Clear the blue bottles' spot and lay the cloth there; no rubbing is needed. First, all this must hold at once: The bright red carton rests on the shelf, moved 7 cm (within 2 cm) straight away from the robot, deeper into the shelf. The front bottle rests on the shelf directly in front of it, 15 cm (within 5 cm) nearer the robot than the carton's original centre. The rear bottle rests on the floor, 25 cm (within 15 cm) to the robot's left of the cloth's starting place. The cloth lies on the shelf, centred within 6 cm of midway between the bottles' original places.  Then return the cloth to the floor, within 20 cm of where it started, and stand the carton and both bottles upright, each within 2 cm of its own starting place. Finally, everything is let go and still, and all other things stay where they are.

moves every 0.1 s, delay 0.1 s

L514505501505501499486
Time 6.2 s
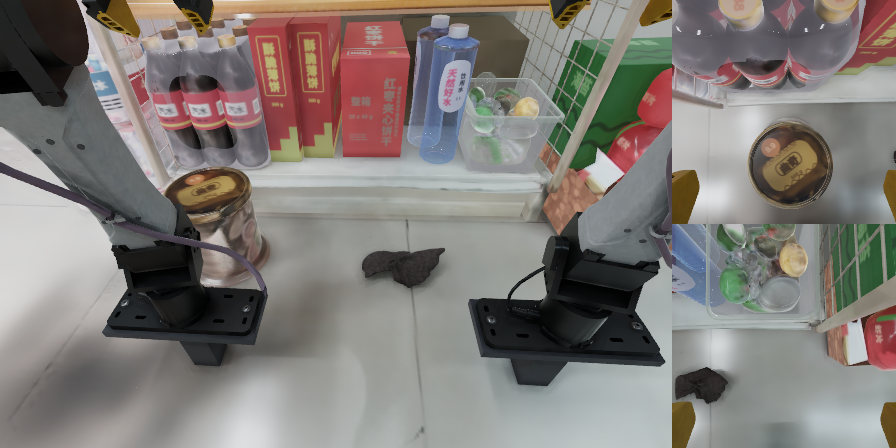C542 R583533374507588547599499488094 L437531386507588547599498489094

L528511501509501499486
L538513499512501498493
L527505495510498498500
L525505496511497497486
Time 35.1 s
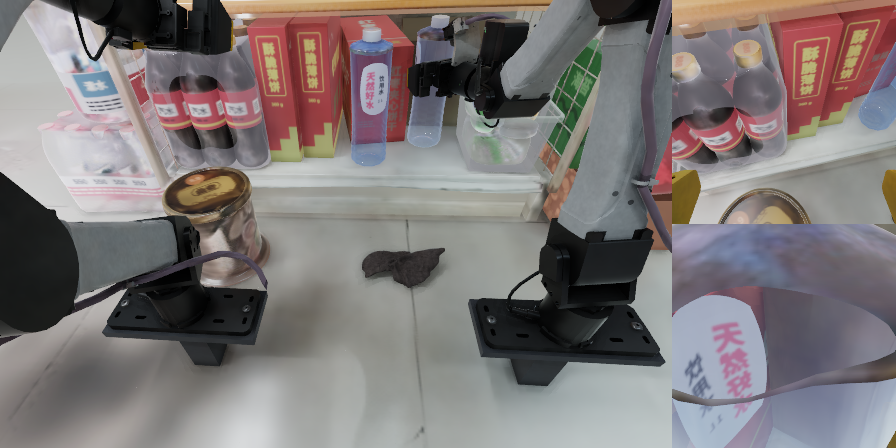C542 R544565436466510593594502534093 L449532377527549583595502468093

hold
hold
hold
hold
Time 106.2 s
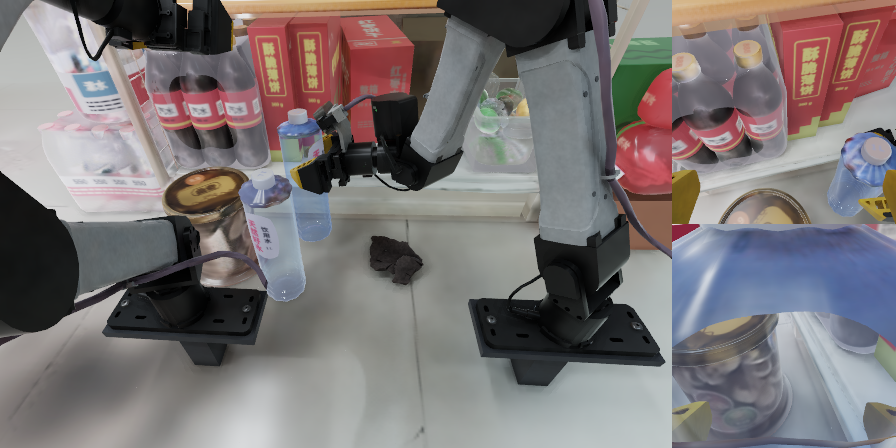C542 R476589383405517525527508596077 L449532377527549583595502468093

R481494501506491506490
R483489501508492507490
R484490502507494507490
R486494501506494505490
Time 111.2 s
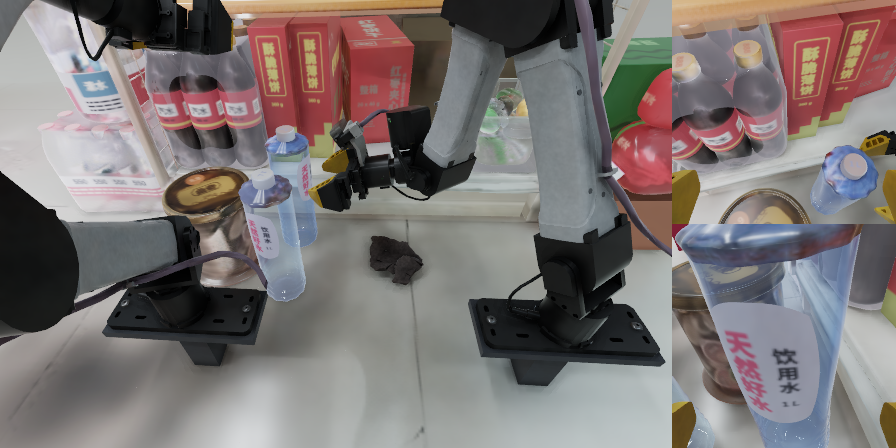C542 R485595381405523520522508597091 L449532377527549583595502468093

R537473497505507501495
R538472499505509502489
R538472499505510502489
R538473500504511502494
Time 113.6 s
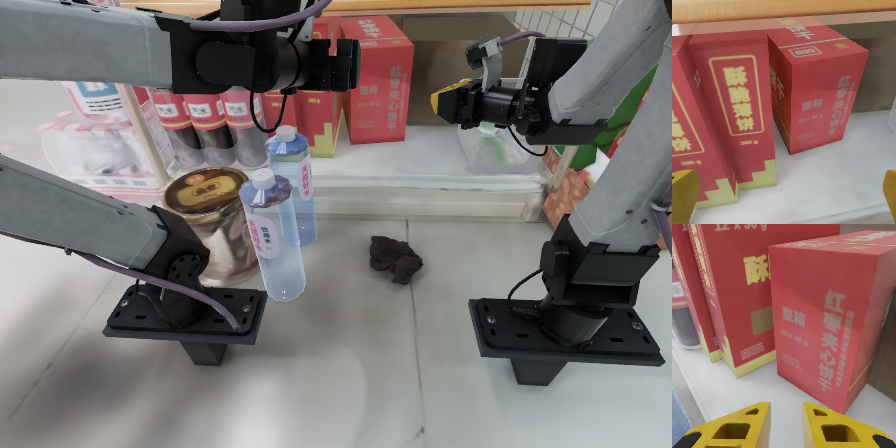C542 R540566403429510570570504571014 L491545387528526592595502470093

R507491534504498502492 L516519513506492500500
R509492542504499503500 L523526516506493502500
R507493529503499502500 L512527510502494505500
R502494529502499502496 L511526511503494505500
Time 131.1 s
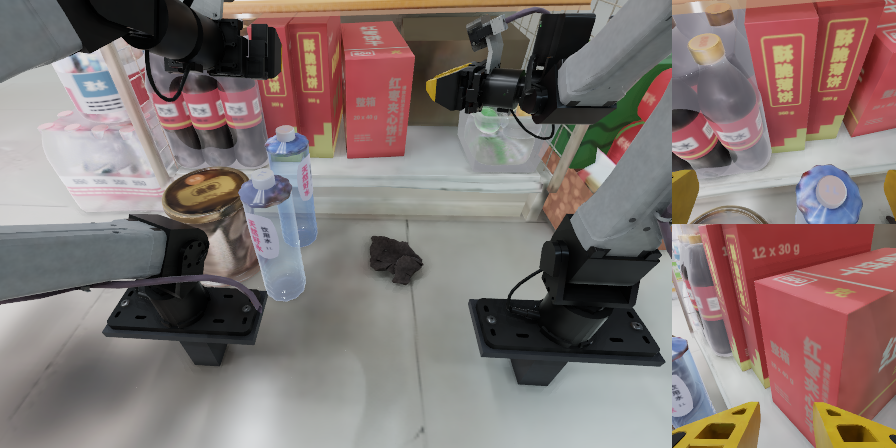C542 R536559397420509560561507579026 L460539379519544588597503477094

R502509458503497497528 L478476494496513500500
R499514459501497497513 L481477495497514500500
R491519464501494496512 L495482499499514500500
R484520469502491496512 L509486502502514500500
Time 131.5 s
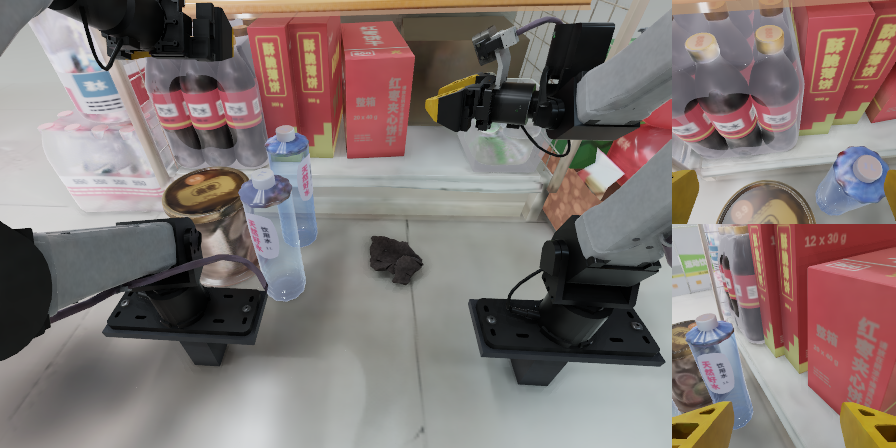C542 R534560383416510553554506584056 L446534377518551584598501478094

R480523474501490496506 L513489502502512499500
R475525475501489496508 L509491502502507499500
R473527477501488495508 L505492502501504499500
R477527481500490496500 L503493503501503499500
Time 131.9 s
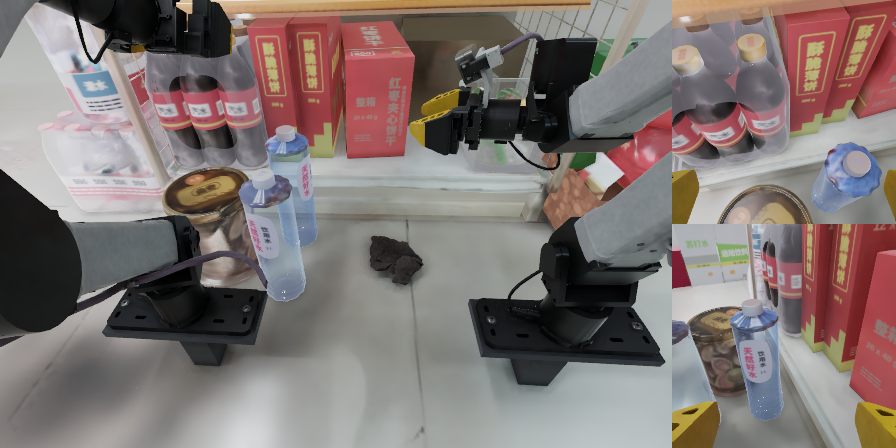C542 R525565374409511539540504592070 L448533376526550583595501469094

R477528482500490496507 L502494502
R475528481500489496507 L501497501
R477527482499490495500
R477527482500490495507
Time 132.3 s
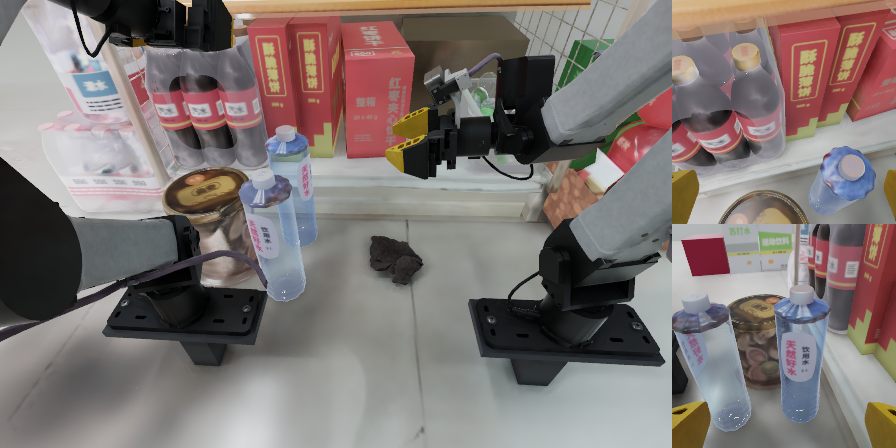C542 R515571367403514522523504597078 L449531377529549582594501467094

R475526483501489496507
R477524486502490496500
R477523487502490496507
R476519490504490497507
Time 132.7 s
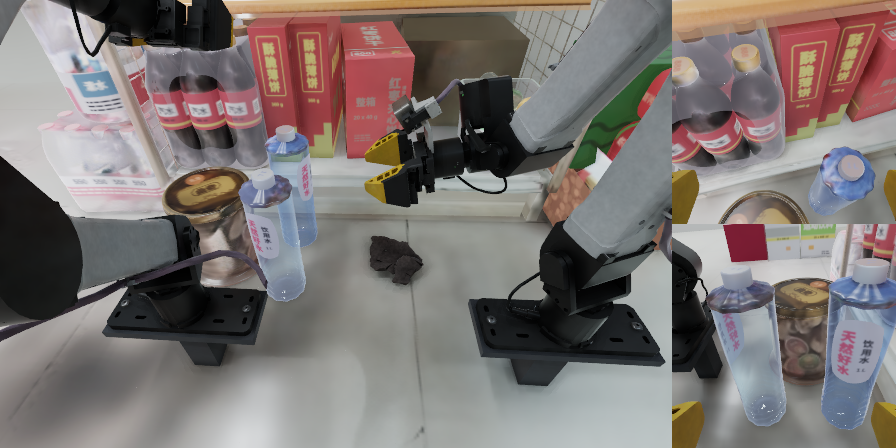C542 R505579359402517504505507600086 L449531377529549582594501467094

R476518492504490498500
R486512497504495498500
R490511500503497499500
R491511502504497500500
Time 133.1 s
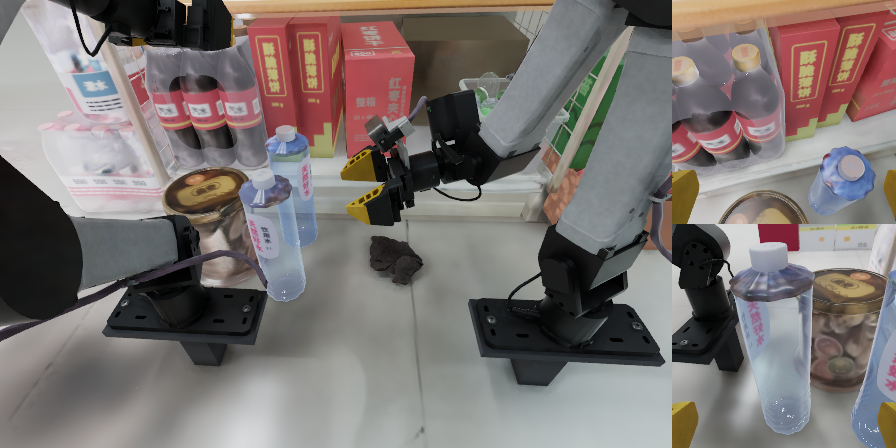C542 R497584354402519491492506599091 L449531377529549582594501467094

R490514502502497500500
R492512502502498500500
R494509502502499500500
R496508503502499500500
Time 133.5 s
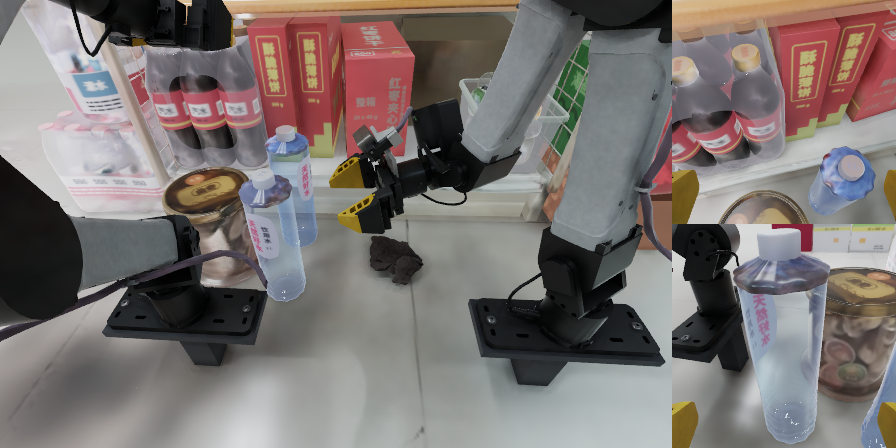C542 R493588353403518485485505599091 L449531377529549582594501467094

R496508503501500500500
R496507503502500500500
R497508502501500500500
R498507504
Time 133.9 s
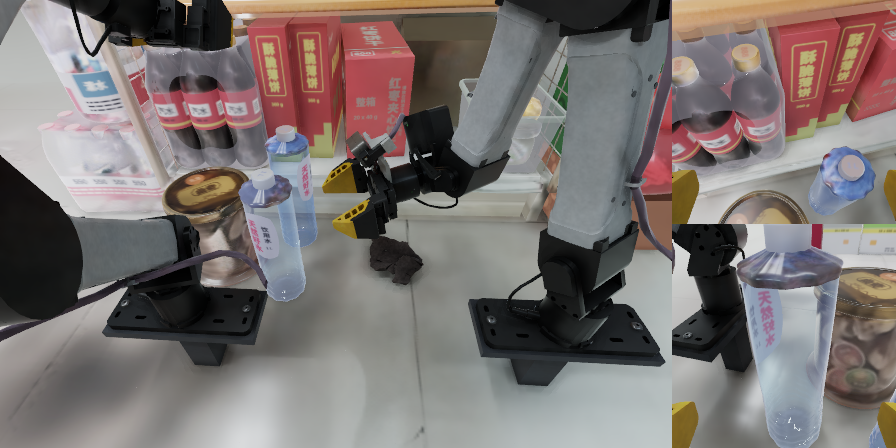C542 R491590352403516480481504598091 L449531377529549582594501467094

R500505505
R501503505
R502502506501503499500
R503502506500503499500
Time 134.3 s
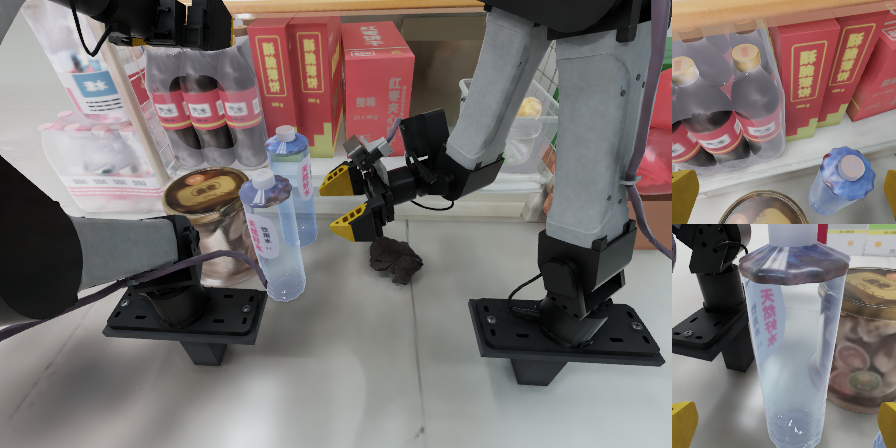C542 R490591352404516479479504598091 L449531377529549582594501467094

R503502506500503499500
R503503505500503498500
R503503505500503498500
R502502505501503499500
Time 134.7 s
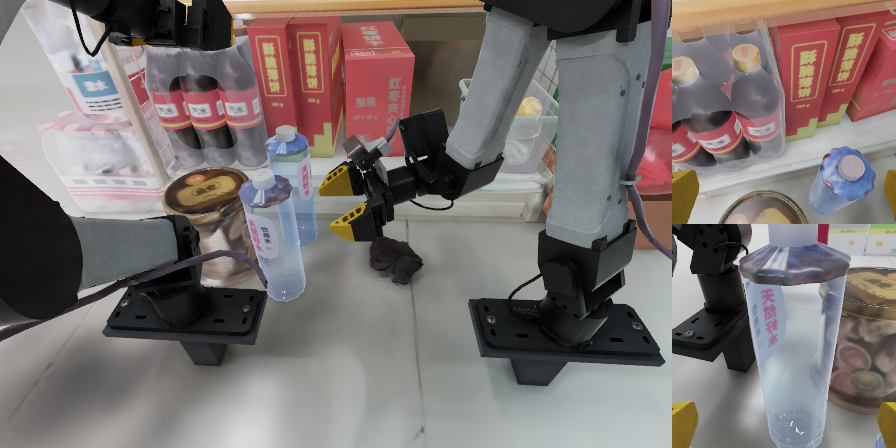C542 R490591352404516478479505598091 L449531377529549582594501467094

R501501505502503500500
R501501504502502499500
R502502503
R502501502
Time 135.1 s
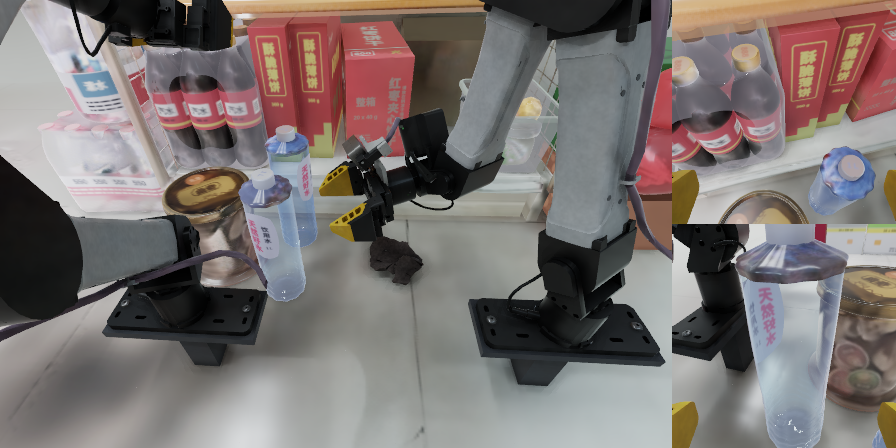C542 R490591352404517479480505598091 L449531377529549582594501467094

R501497503
R500497502
R500497501
R500497501
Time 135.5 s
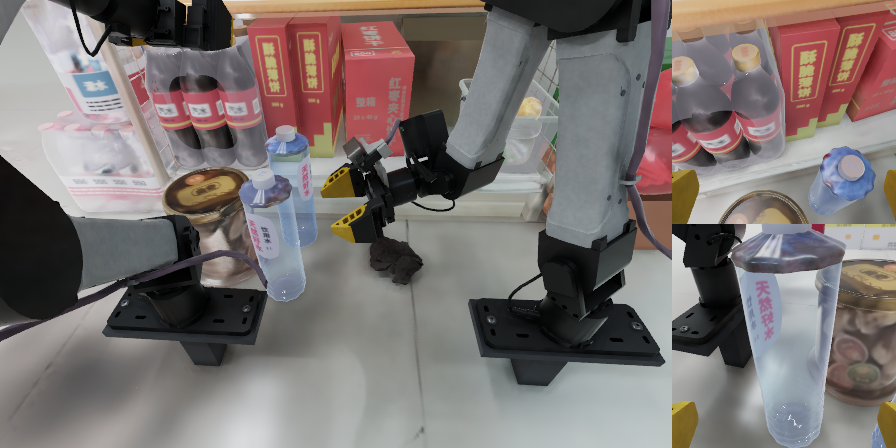C542 R491592353404518480481505598091 L449531377529549582594501467094

R500497501
R500497500
R499498500
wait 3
R486505497499500504500
R473511495498500507500
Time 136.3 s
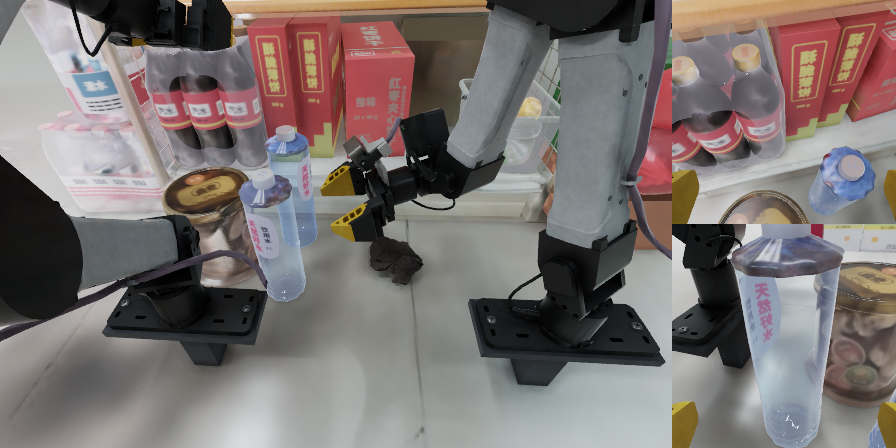C542 R490590354403516481481499598091 L449531377529549582594501467094

R469526489488500503500
R468530486482501497500
R469520491485502496500
R471514494489503497500
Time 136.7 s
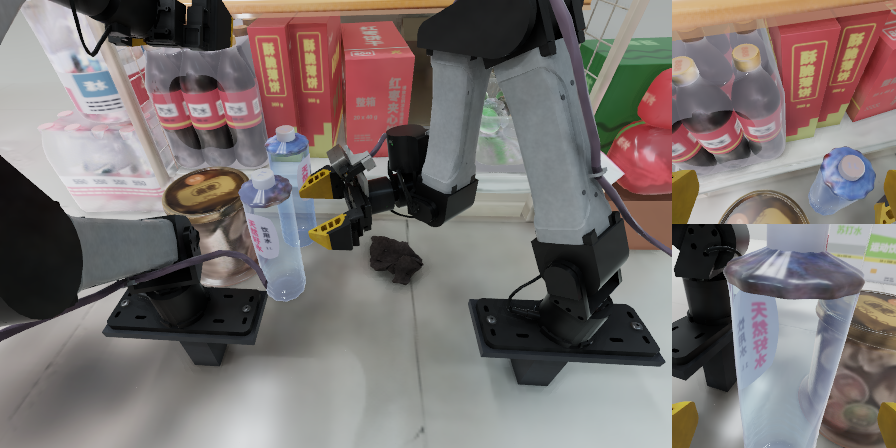C542 R480593351403507479478495598091 L449531377529549582594501467094

R476513496492503497500
R484515497492503496500
R487513497494503496500
R488513496494502496500
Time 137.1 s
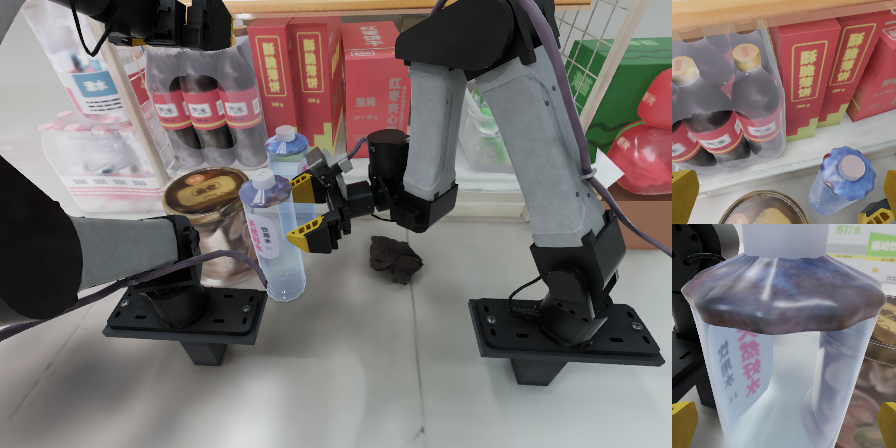C542 R473593350402506480480498598091 L449531377529549582594501467094

R488514495495501496500
R489515495495501496500
R490515494495501496500
R490515494495501496500
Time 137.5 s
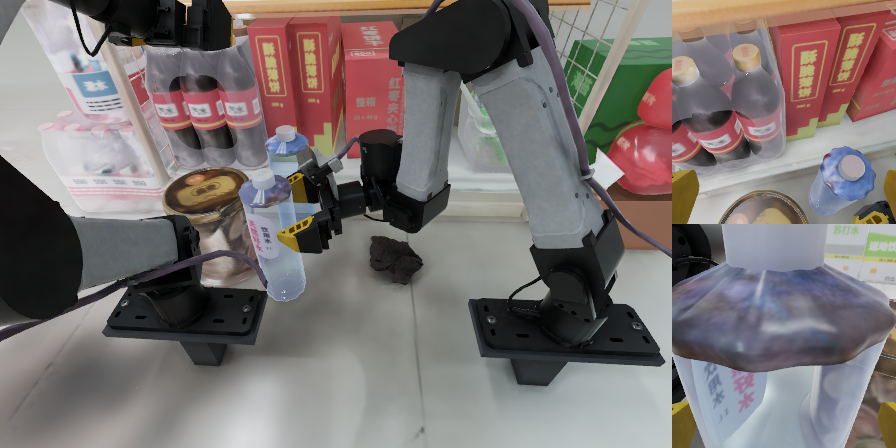C542 R469592350402506481480498598091 L449531377529549582594501467094

R489515494495501496500
R492515495495501496500
R495516495494501496500
R498516496494501496500
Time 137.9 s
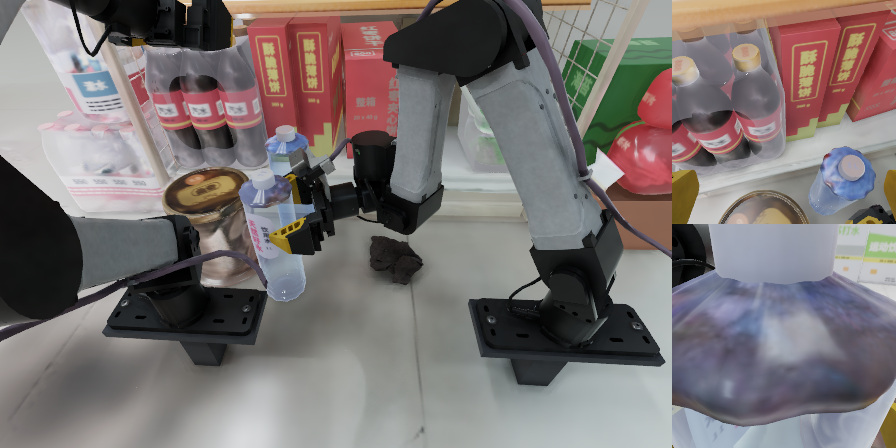C542 R467592350402506481481498598091 L449531377529549582594501467094

R498515496495500496500
R498514495496500497500
R498514495496500497500
R499512496496500497500
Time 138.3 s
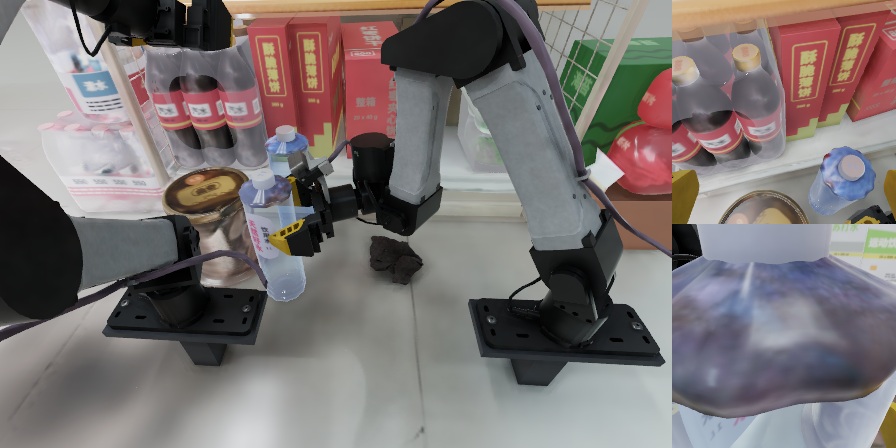C542 R467594349402507481481501598091 L449531377529549582594501467094

R500505498
hold
hold
hold
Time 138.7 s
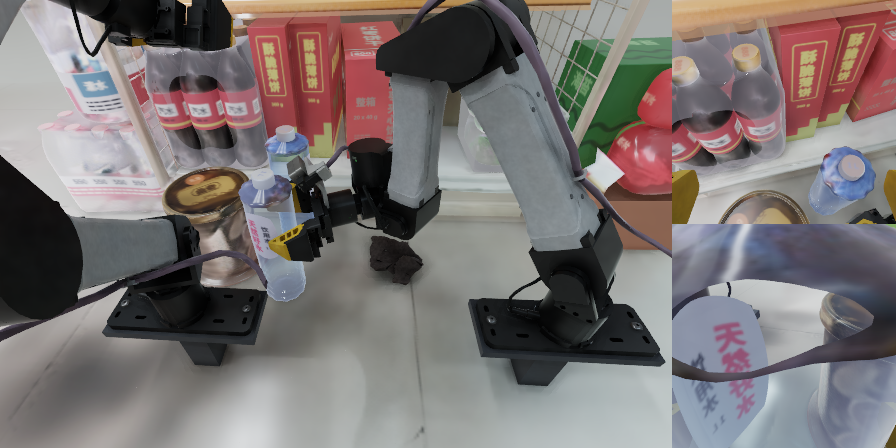C542 R466596349402508481481503598091 L449531377529549582594501467094

hold
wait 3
R500501499500500500460
R501501499500500500460
R501501500500500500460
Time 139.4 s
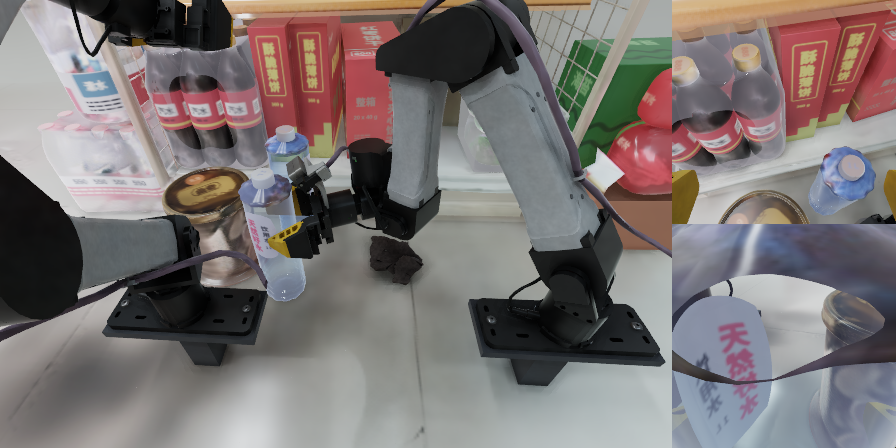C542 R466596348402508481481503598076 L449531377529549582594501467094

R501501500500500500460
R501501500500500500460
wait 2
R501482500
R501463501
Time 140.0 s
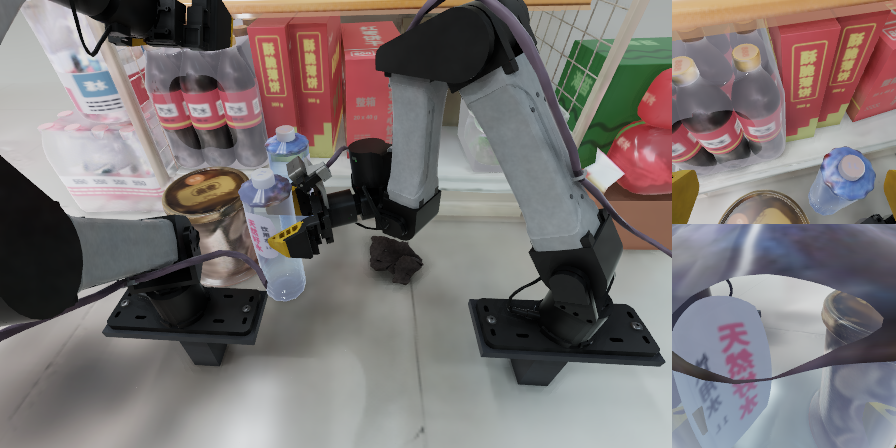C542 R466596348402508481481503598076 L449531377529549582594501467094

R508443503501503501490
R516428504503504504490
R511429504507502509490
R520419514512506514490
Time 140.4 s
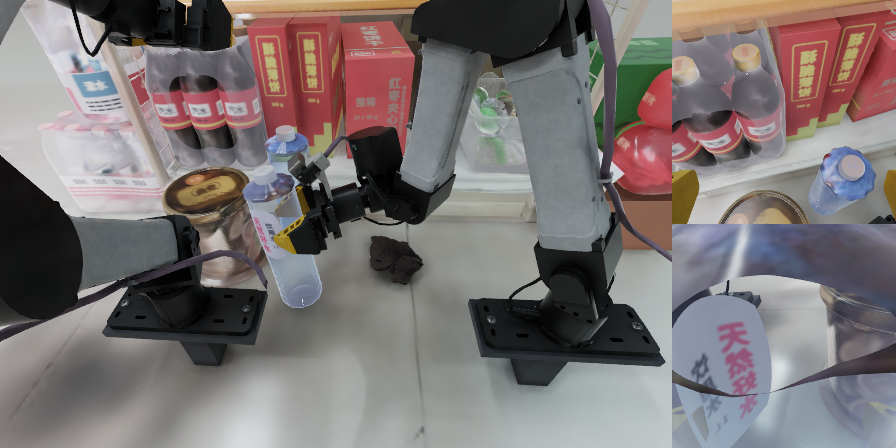C542 R471594347403521485488517598076 L449531377529549582594501467094

R514428516514505515490
R529429517512508513490
R531433517512509512490
R537433516512510512490
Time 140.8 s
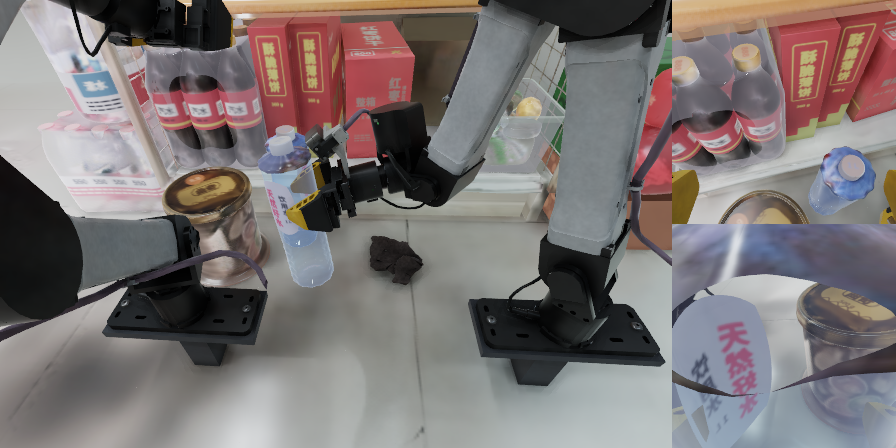C542 R478585352402521496499515599076 L449531377529549582594501467094

R535432517514510513490
R522440511514506512490
R523445511513507511490
R528447511513509510490
